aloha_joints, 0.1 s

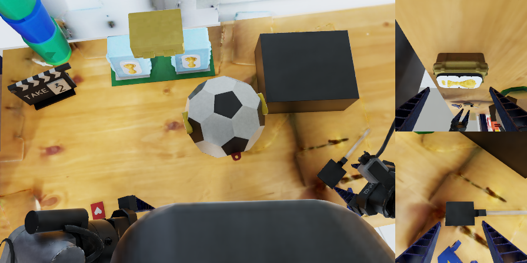R joints 6 -89 45 -106 20 -10 -21, 240 -356 41, 44 43 -79, 71 -70 1, 71. L joints 28 22 -13 -140 43 84 -27, 127 97 70, 7 -49 -87, 99 17 -1, 103. Camera 139 2 888, 26 -1 -97, -4 -100 0
[0.488, 0.385, -0.218, -2.440, 0.742, 1.463, -0.473, 1.00, 0.101, -1.561, 0.790, -1.842, 0.354, -0.173, -0.360, 0.69]

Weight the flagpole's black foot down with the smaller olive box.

[0.482, 0.362, -0.253, -2.379, 0.703, 1.407, -0.437, 1.00, 0.098, -1.502, 0.796, -1.791, 0.370, -0.185, -0.372, 0.70]
